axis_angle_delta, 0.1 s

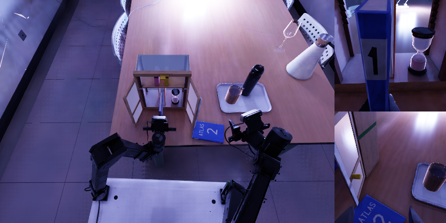R 258 -303 290, 88 34 -34, 36 -93 0, 53. L 369 28 107, 100 0 -9, -1 -100 -4, 14. Camera -100 -38 962, 51 3 -86, 3 -100 -2

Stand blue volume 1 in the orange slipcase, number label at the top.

right position: 0.0 0.0 0.0; rotation: -0.58 -0.32 -0.75 0.1; gripper: 5.3
left position: 0.8 -0.1 0.9; rotation: -0.85 -0.53 0.05 3.0; gripper: 0.0
